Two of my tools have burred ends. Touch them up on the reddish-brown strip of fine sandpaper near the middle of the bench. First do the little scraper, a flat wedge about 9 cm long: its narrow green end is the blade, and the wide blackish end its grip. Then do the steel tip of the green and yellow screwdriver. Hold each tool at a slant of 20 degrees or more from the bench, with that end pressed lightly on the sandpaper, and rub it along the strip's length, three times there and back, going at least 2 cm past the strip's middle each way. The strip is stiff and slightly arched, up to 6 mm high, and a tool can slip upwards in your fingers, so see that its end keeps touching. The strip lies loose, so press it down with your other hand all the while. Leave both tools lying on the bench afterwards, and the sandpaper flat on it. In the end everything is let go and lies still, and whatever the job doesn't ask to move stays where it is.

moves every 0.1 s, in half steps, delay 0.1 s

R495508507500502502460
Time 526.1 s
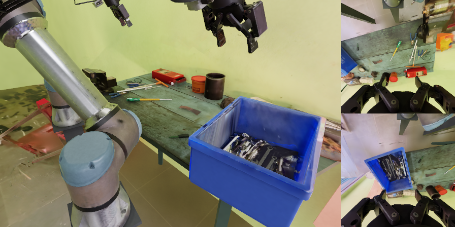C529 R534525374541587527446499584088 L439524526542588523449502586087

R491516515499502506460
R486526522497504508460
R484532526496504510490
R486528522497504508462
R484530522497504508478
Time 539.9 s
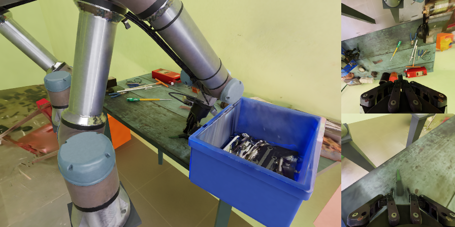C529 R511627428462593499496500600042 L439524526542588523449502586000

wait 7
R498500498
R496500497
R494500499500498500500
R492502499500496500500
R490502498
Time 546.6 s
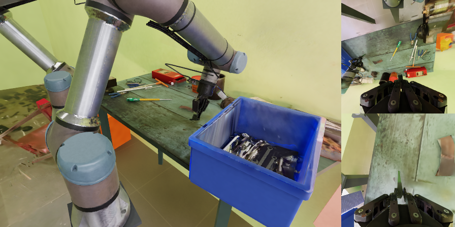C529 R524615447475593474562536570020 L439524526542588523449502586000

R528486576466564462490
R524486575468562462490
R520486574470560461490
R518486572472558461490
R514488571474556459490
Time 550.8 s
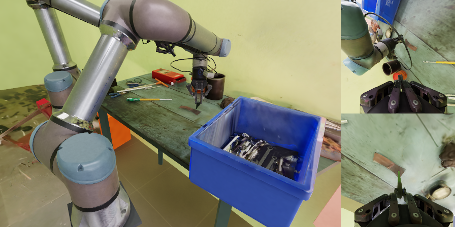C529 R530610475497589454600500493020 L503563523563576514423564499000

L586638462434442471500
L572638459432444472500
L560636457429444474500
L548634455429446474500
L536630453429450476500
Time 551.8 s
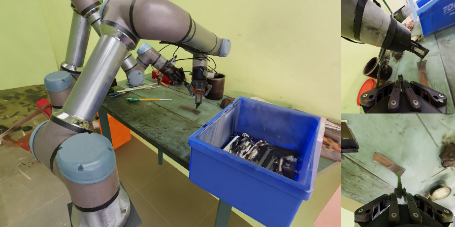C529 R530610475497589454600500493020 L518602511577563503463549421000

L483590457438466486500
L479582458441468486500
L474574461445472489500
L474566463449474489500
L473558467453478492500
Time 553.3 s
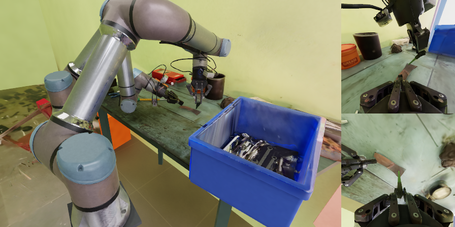C529 R530610475497589454600500493021 L511622500584553494492500400000

hold
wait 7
L500504500
L500506500
L500508500
L500508502
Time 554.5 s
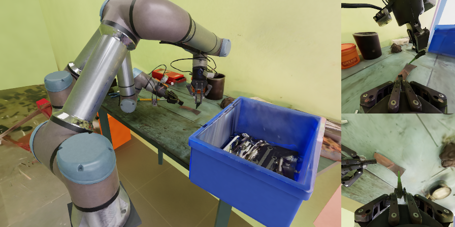C529 R530610475497589454600500493021 L511622500584553493492500400000

L500510502
L500510502
L500510502
L500510502
L500510502
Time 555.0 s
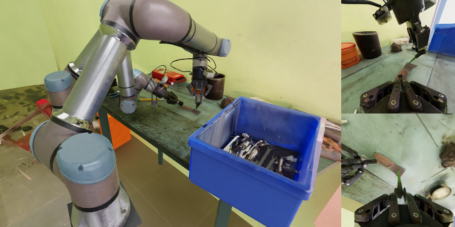C529 R530610475497589454600500493021 L511623500584553493492500400000

L500510502
L500510502
L500510500
L500510500
L502510500
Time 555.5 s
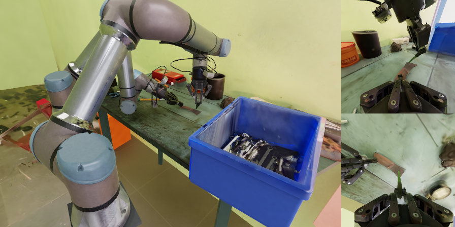C529 R530610475497589454600500493021 L511624500584553493492500400000

L502510500
L502510500
L500510500
L500510502
L500510502
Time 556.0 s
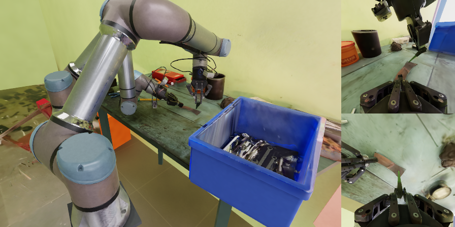C529 R530610475497589454600500493020 L511625500584553493492500400000

L500510502
L500500500
hold
L500498500
L498496500
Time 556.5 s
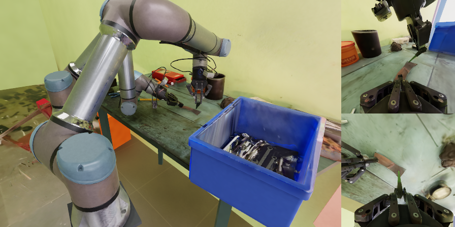C529 R530610475497589454600500493020 L511625500584553493492500400000

hold
L498498500
L500502502
L500506502
L500508502
L500508502
L500508502
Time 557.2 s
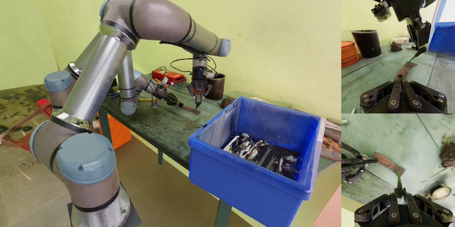C529 R530610475497589454600500493020 L511625499584553493492500400000

L500506502
L500506500
L500506500
L500506500
L500504500
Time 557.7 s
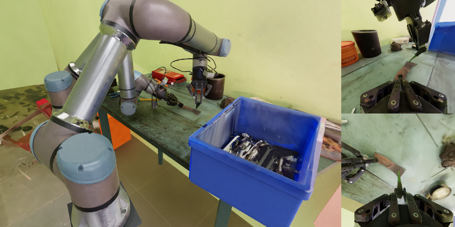C529 R530610475497589454600500493020 L511625500585553493492500400000

L500504502
L500504502
R497510493 L500504502
R494518487 L500504500
R491528478 L500504500
R493530481 L500504500
R496528485 L500504500
R497524491 L500504502
R499520496 L500504502
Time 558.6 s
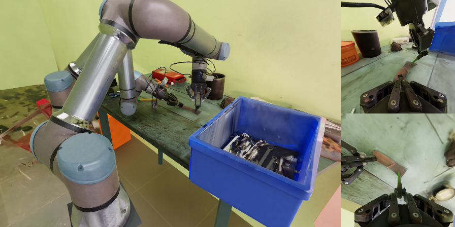C529 R529614473497589454600500493020 L511625500585553493492500400000

R489516504498500500490 L500504502
R482512513496500501490 L500504500
R472510520494500501490 L500504500
R467506525494500501490 L500504500
R465502529494500501490 L500504500
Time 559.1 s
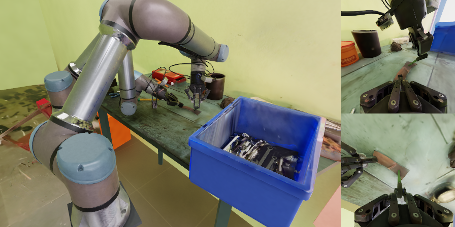C529 R527615474497588453600500493020 L511625500585553493492500400000

R463502530494500501490 L500504502
R461500530 L500504502
R460500532494500499490 L498504502
R467502525 L498504500
R467502525 L498504500
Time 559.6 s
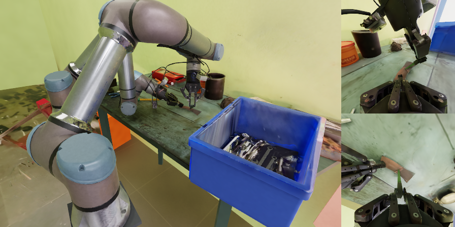C529 R521615479497587451600500493020 L511625500585553493492500400000

R467502525496500501490 L498504500
R465502527 L498504500
R463502530496500501490 L498504502
R469502525 L498504502
R474504520496500501490 L498504502
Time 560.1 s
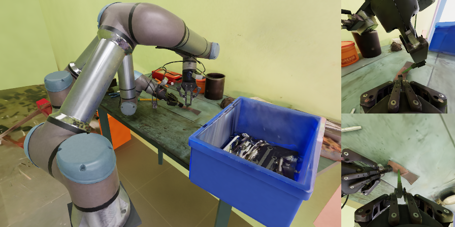C529 R516615483496586449600500493020 L511625500585553493492500400000

R479504515494500501490 L498504500
R493504503494500501490 L498504500
R508504491494500501490 L498504500
R521504481494500501490 L498504500
R529504474492500499490 L498504502
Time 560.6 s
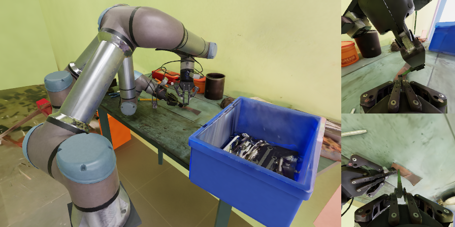C529 R515615483496585447600500493020 L511625500585553493492500400000

R536504469494500499490 L498504502
R538504468494498499490 L498504500
R538504466494498501490 L498504500
R538504466 L498504500
R531502473 L498504500
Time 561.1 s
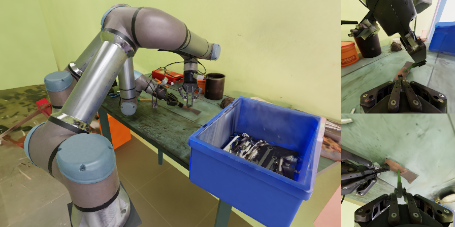C529 R520616479496583444600500494020 L511625500585553493492500400000

R531502473496500501490 L498504500
R533502473 L500504502
R536502469496500499490 L498504502
R536502467 L498504502
R531502473496500499490 L498504500
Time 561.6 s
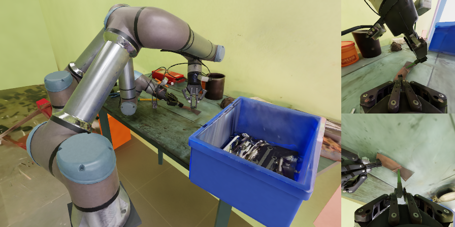C529 R525616475496582443600500494020 L511625500585553493492500400000

R526500478 L498504500
R521500481494500501490 L500504500
R505500495494500501490 L498504500
R491500505492500501490 L498504500
R479502517492500501490 L498504500
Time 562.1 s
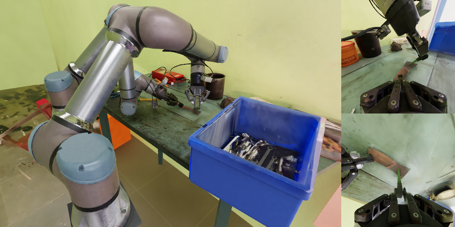C529 R528616472496581441600500494020 L511625500585553493492500400000

R470502523494500501490 L498504502
R465502527 L498504502
R463502528494500501490 L498504500
R461502530 L498504500
R460500532 L498504500
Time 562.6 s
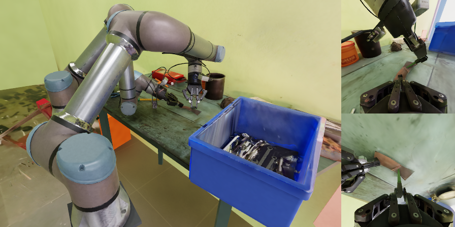C529 R523616476496579439600500494020 L511625500585553493492500400000

R467500525 L498504500
R467502525496500499490 L498504500
R467502525 L498504500
R465502527496500499490 L500504500
R463502530496500501490 L498504500
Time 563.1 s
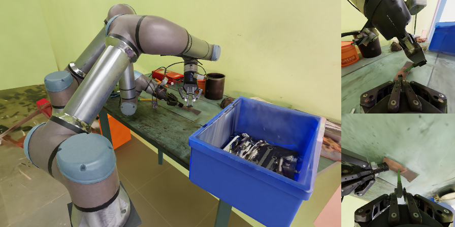C529 R518616480496578437600500494020 L511625500585553493492500400000

R470502523 L498504502
R474504520496500501490 L498504502
R479504517494500501490 L498504500
R493504503494500499490 L498504500
R508504491494500499490 L500504500
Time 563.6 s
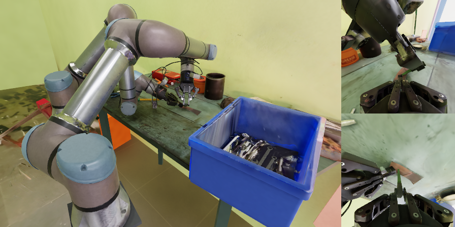C529 R514616483496576435600500494021 L511625500585553493492500400000

R521504481494500499490 L500504500
R529504474494500501490 L498504500
R536504469494500501490 L498504500
R536506465494500501490 L498504500
R538506466494500501490 L498504500
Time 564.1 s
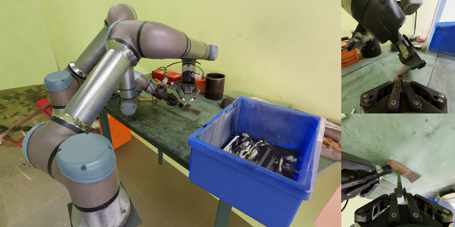C529 R518616480496575434600500493020 L511625500585553493492500400000

R538506466494500501490 L498504502
R531504473 L498504502
R531502473 L498504502
R531502471496500501490 L498504500
R536502469 L500504500
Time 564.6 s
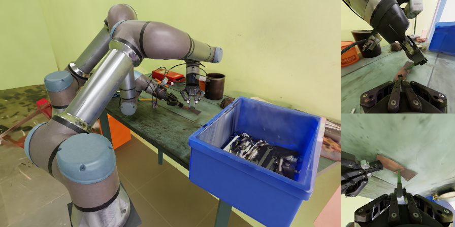C529 R523617476495573432600500493020 L511625500585553493492500400000

R538502468496500499490 L500504500
R531500473 L500504500
R526500478496500499490 L498504500
R521500481 L498504500
R505500495494500501490 L498504500
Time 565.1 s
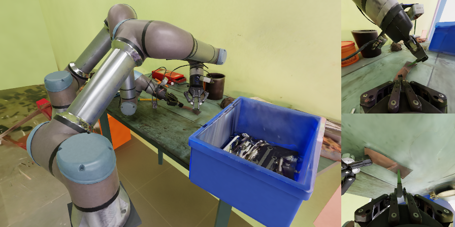C529 R528617472495572430600500493020 L511625500585553493492500400000

R491500507494500501490 L498504500
R477500516494500501490 L498504500
R470502523494500501490 L498504502
R465502527494500501490 L498504500
R463502528 L498504500
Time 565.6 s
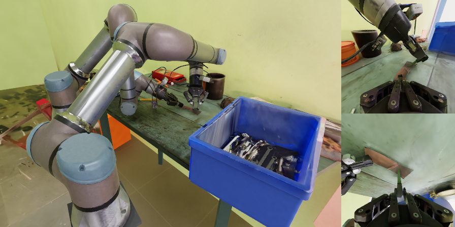C529 R526617473495570428600500493020 L511625500585553493492500400000

R461502530494500501490 L498504500
R460502532 L498504500
R467502525 L498504500
R467502525 L498504500
R467502525496500499490 L498504500
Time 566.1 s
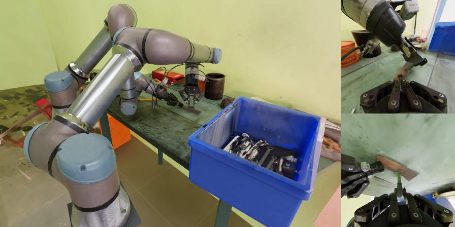C529 R520617478495568427600500493020 L511625500585553493492500400000

R465502529 L498504500
R463502530 L498504500
R469502525496500499490 L500504502
R474504520 L500504500
R479504515494500501490 L498504500
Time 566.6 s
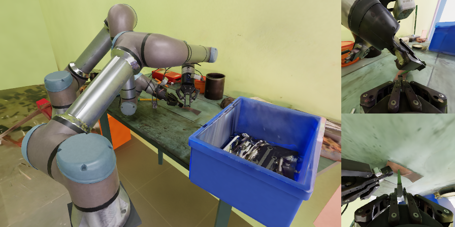C529 R515617482495567426600500493021 L511625500585553493492500400000

R493504503 L498504500
R508504491494500501490 L498504500
R519504481494500501490 L498504500
R529502474494500501490 L498504500
R536504469 L498504500
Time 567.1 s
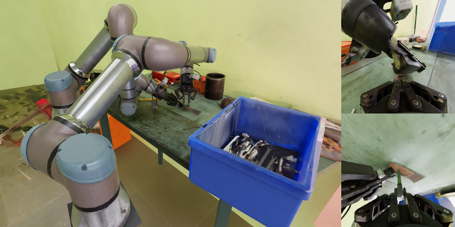C529 R516617481495565424600500493020 L511625500585553493492500400000

R536504465494498501490 L498504500
R538504466 L498504500
R538500468 L500504500
R533500473 L500504500
R531500475496500499490 L498504500
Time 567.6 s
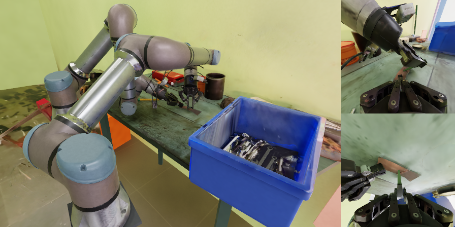C529 R521618477495563422600500494020 L511625500585553493492500400000

R528500476 L498504500
R526500478 L498504500
R524500478 L498504500
R524500480 L498504500
R521500481498500502490 L500504500
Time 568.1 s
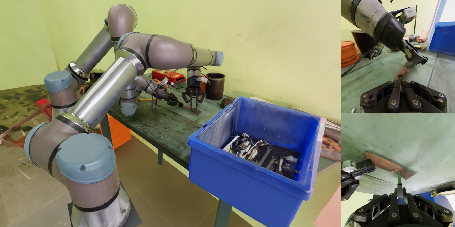C529 R525618473495562422600500493020 L511625500585553493492500400000

R519500483 L498504500
R516500487 L498504500
R514500486496500499490 L498504500
R514500488 L500504500
R512500490 L498504500
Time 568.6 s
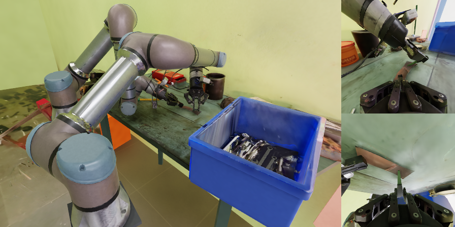C529 R528618471495561421600500493020 L511625500585553493492500400000

R510502491496500499490 L498504500
R505502493 L498504500
R503498494 L498504500
R502492498 L498504500
R502482498 L500504500
